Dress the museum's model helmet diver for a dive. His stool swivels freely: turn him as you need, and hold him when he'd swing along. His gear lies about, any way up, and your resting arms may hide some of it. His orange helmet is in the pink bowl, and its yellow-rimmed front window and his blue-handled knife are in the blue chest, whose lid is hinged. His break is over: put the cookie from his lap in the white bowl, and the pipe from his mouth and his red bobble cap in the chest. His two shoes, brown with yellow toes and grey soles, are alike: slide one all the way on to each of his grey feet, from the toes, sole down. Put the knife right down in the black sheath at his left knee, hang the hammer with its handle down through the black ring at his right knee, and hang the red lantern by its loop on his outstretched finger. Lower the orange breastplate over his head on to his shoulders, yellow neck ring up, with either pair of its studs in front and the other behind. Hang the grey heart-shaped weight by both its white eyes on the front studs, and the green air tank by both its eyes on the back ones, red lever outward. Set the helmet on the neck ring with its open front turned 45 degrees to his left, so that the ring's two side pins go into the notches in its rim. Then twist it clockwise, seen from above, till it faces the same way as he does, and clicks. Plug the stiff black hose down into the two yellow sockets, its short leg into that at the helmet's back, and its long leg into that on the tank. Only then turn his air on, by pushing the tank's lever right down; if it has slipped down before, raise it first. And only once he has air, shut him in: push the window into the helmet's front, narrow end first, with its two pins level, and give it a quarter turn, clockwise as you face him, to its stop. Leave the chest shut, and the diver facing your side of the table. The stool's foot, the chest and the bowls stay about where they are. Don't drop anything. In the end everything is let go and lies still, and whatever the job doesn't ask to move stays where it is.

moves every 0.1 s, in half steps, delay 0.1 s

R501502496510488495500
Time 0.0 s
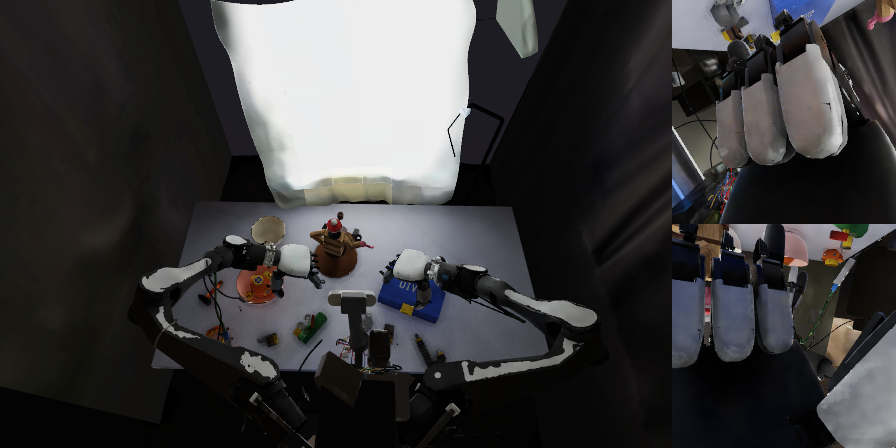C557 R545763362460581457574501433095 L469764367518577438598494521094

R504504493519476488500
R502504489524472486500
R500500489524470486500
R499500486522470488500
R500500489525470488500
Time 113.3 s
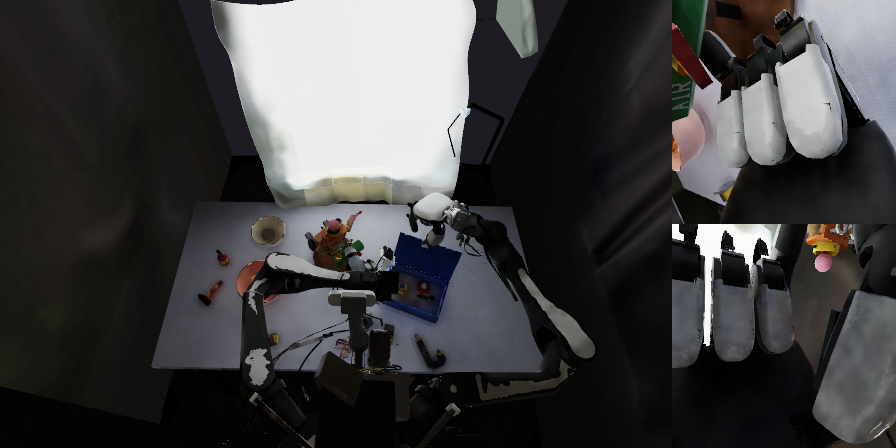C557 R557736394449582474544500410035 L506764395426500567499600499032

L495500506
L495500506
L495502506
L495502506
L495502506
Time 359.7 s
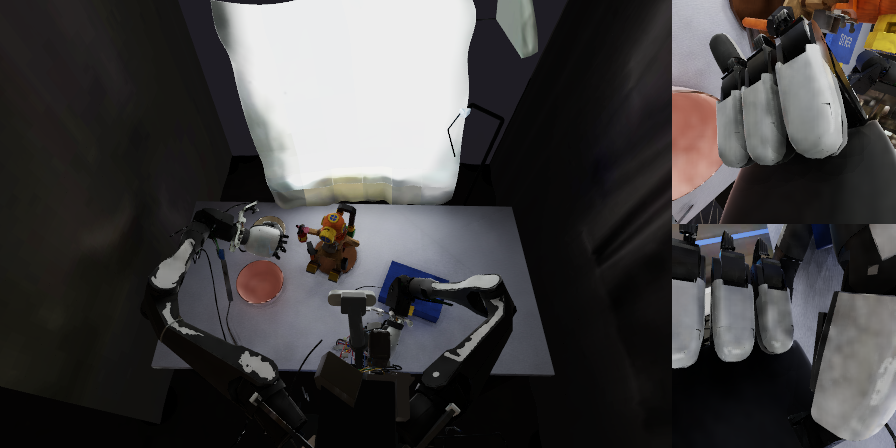C557 R513791331450587502505501600015 L443760407494597525594514470061

R500478503
R501486501
R500492500
R500494500
R500494500
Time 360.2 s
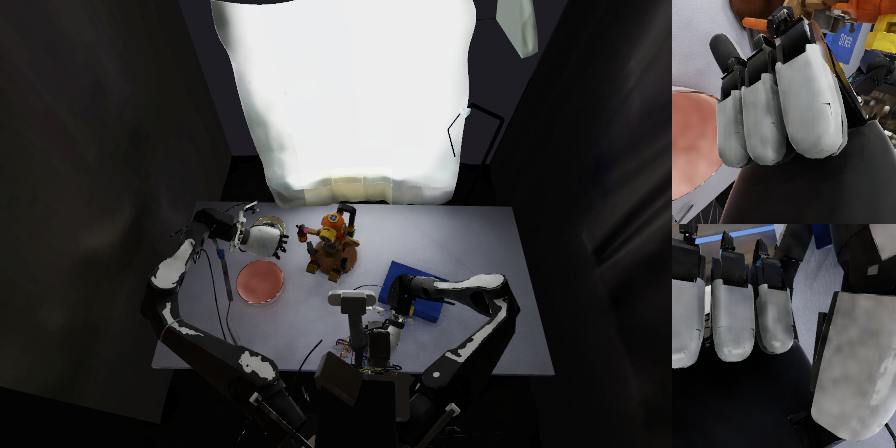C557 R513789331450586503505500600015 L443760407494597525594514470061

R500494500
R500496500
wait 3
R497482500
R493464499
R493442502
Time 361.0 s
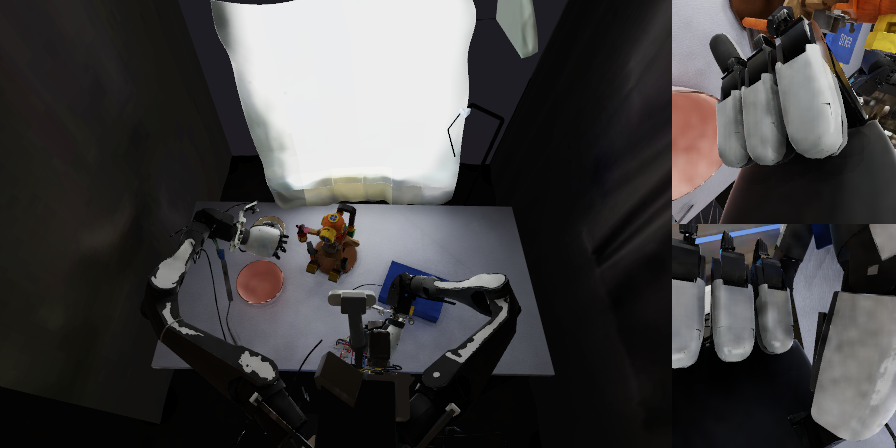C557 R513787331450587502505500600015 L443760407494597525594514470061

R497430503504498501490
R501448517517486502490
R503472530527478503490
R504488539533474500490
R500490541533476500490
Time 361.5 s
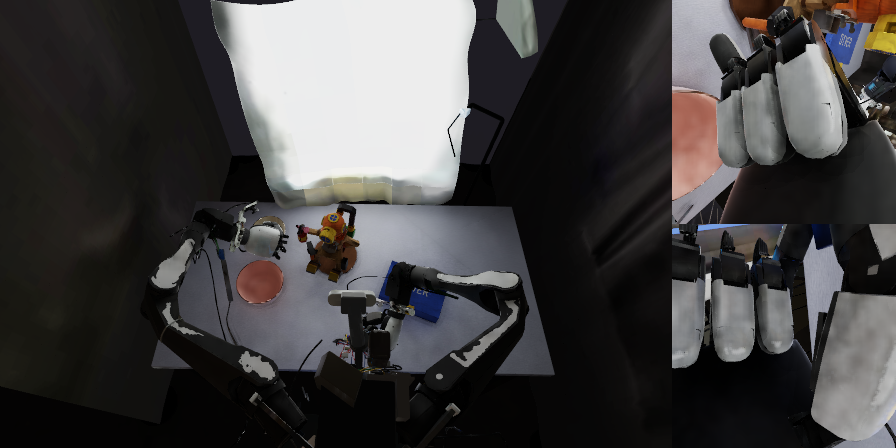C557 R513776335449586508493486599015 L443760407494597525594514470061

R499488543533476500490
R499488543532476497490
R499486540532474497490
R497484538532474497490
R497484535532474497490
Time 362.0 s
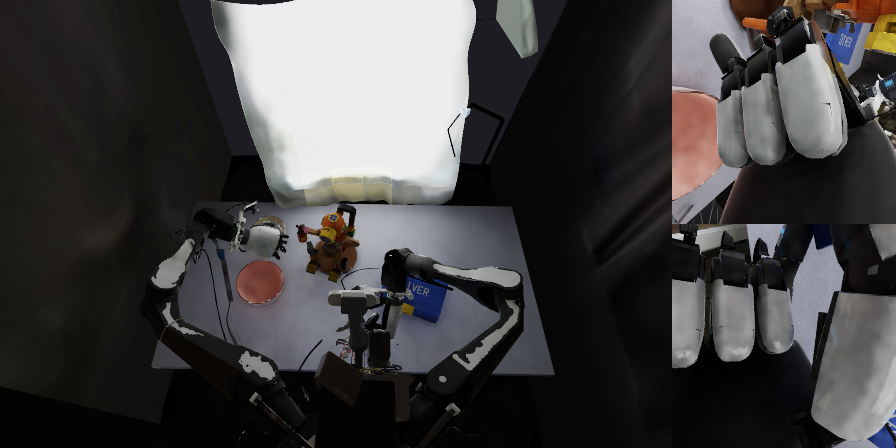C557 R514774345448583520474463589015 L443760407494597525594514470061

R497486535532474497490
R496486531531474496490
R497486530531474493490
R495484526530472495490
R494484524531472496490
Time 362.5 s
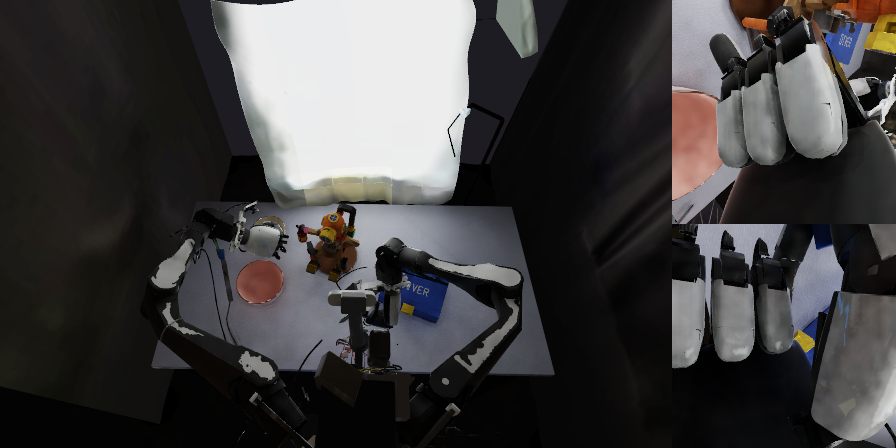C557 R514771353447579530455443569015 L443760407494597525594514470061

R492484523531472496490
R492484520530472495490
R492482520531472493490
R491482522531472493490
R489480520530470495490
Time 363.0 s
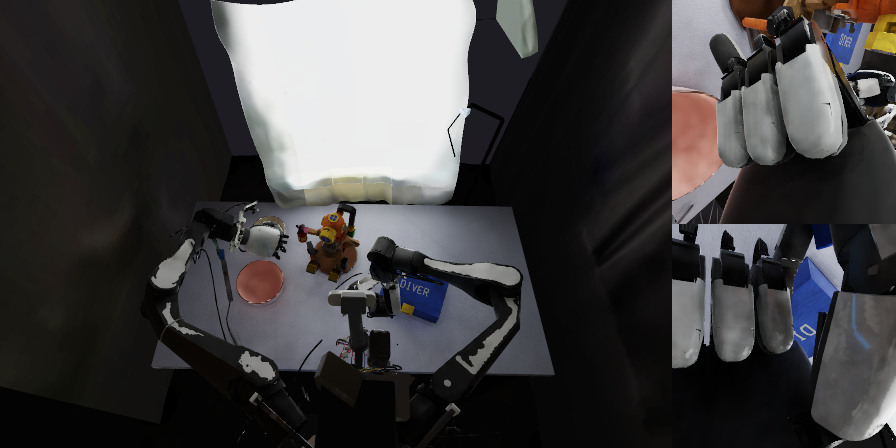C557 R514767360442572538437431536015 L443760407494597525594514470061

R491480519530470495490
R492478520531472496490
R492478520531472496490
R491476522530472495490
R492474523530472495490
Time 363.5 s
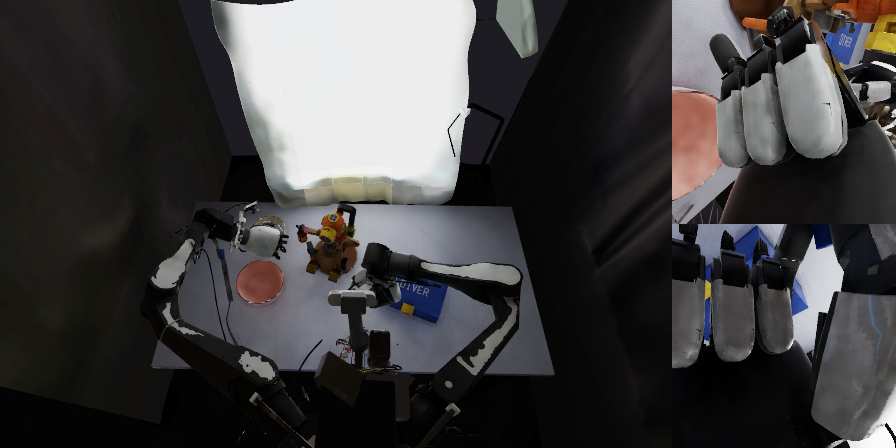C557 R513762365436565541429429502015 L443760407494597525594514470061

R495484514520484496490
R496494504508494500490
hold
hold
hold
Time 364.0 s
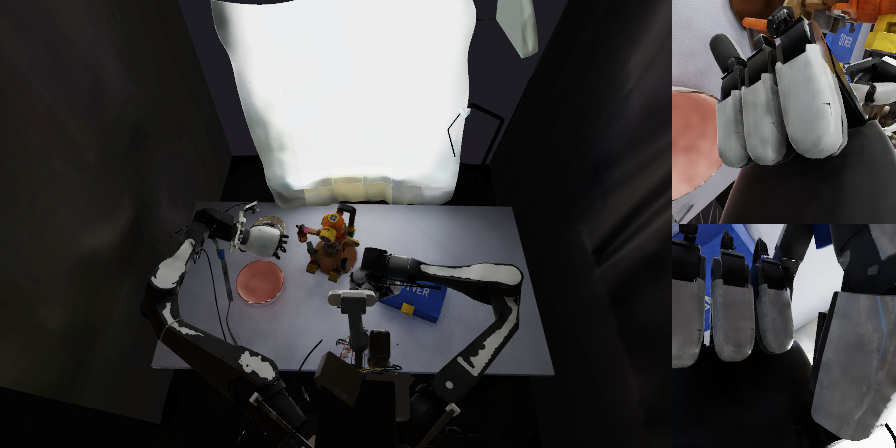C557 R512760367434563541428431490015 L443760407494597525594514470061

hold
R498492511510490498490
R495482523521480495490
R493478529528476493490
R490476529528476493490
R488478527527476495490
R488478530527474495490
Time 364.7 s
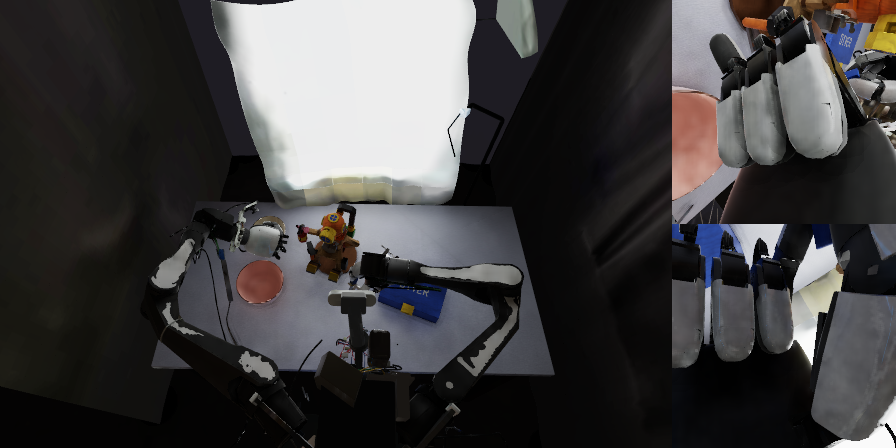C557 R512756373431559541428439466015 L443760407494597525594514470061

R487476529528474493490
R487476529528476493490
R488474527527474492490
R488472525527474492490
R488468525528476493490
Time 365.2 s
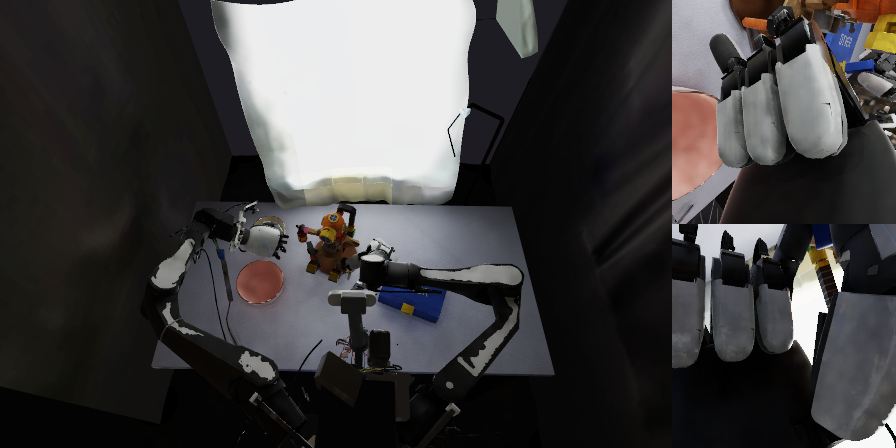C557 R509750381425555538437457436015 L443760407494597525594514470061

R488468525528476493490
R490474526527476492490
R490482529527476492490
R490494529527476492490
R492506523521480492490
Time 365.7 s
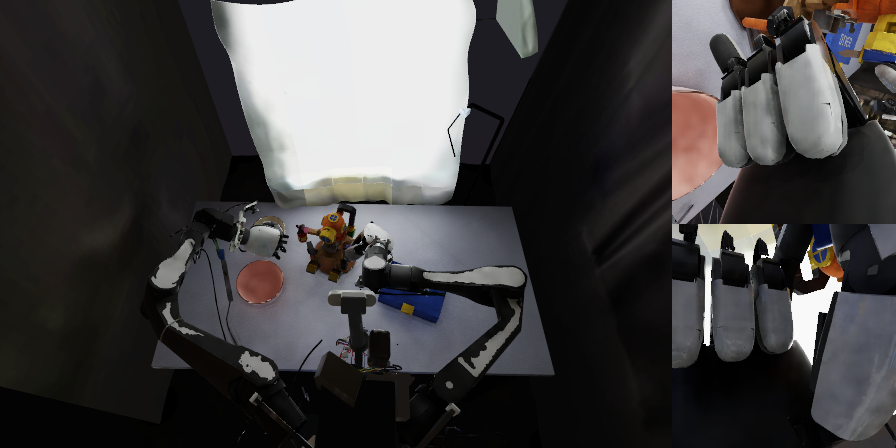C557 R506743387421551535449477417015 L443760407494597525594514470061

R496510516514484494490
R498512511508490494490
R500514508506496497490
R500518506503496497490
R499520504503496497490
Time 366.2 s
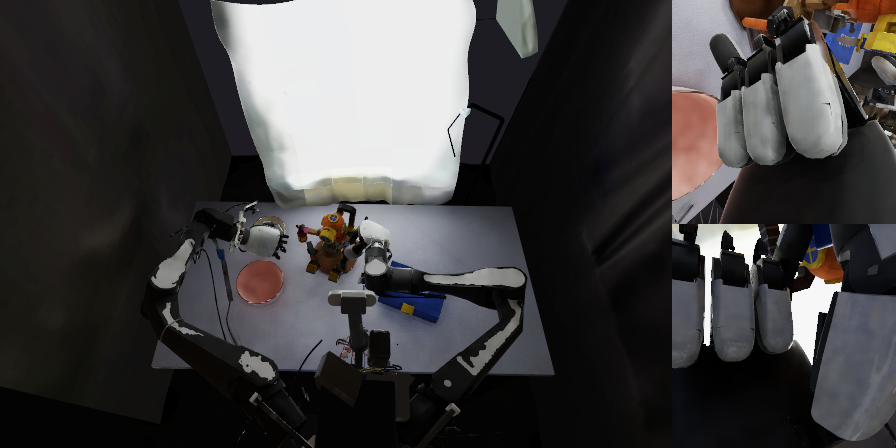C557 R505745390420551532457488411015 L443760407494597525594514470061

R497518506506496497490
R499512504
R497506500
R499502501
hold
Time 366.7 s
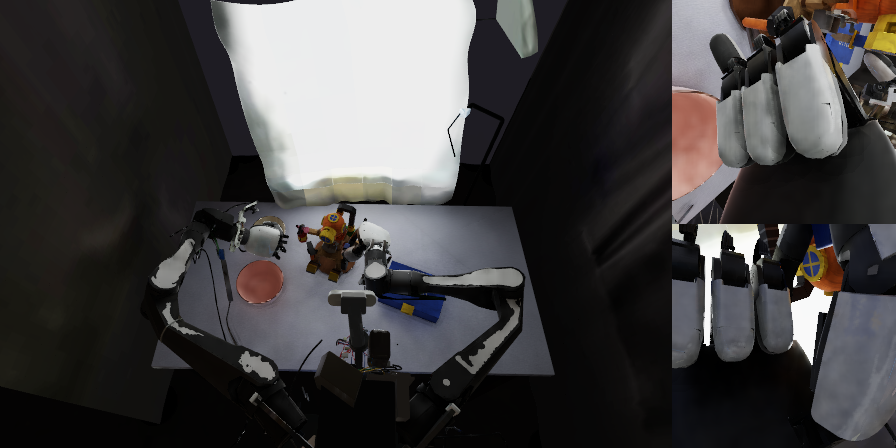C557 R505748391421552531458491410015 L443760407494597525594514470061

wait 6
R497504500496498499490
R496508499491498498490
R496508499494500500490
R497504500
R499506499
R500506500
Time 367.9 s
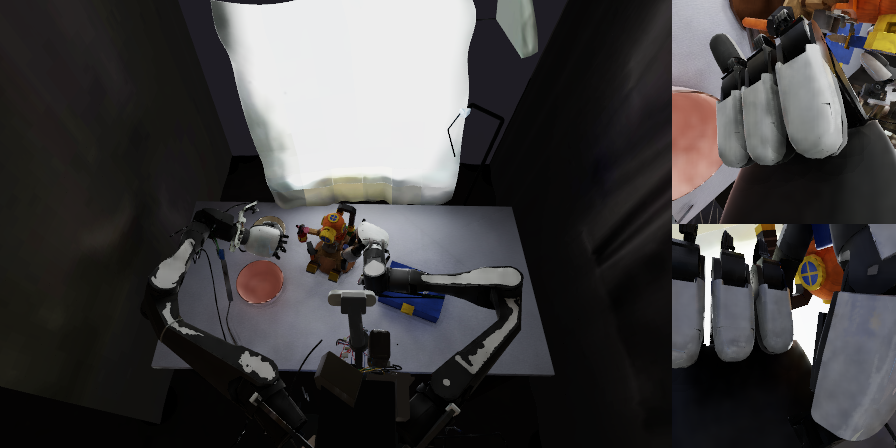C557 R505750391421553529459488410015 L443760407494597525594514470061

R500508500
R501510499
R501514499
R501516499
R501518499
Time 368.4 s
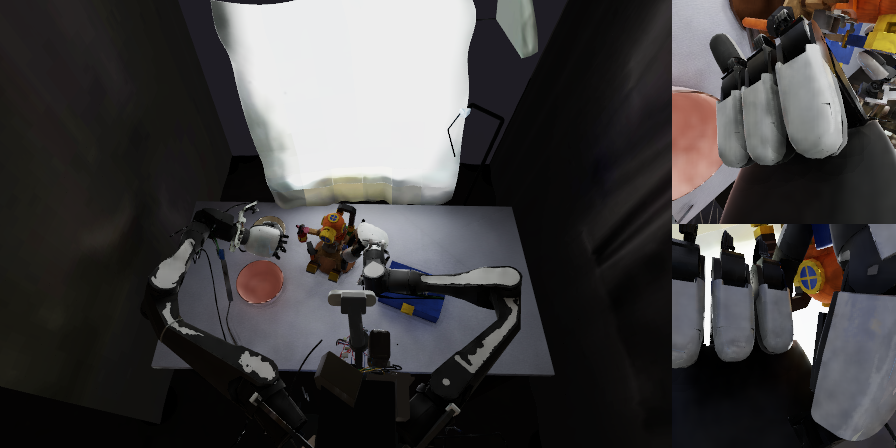C557 R504751391420552529459489409015 L443760407494597525594514470061

R503518497
R503516500
R503516500
R503518500
R503516500
